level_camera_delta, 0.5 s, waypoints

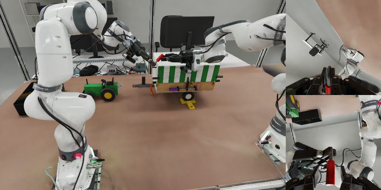R 111 323 914, -99 1 -16, 15 -13 -98, 44. L 63 352 906, 62 39 -69, 39 60 69, 10. Camera 723, 0 53 85, 100 -1 0

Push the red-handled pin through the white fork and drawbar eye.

R499494501500500501500 L500500500500500500490
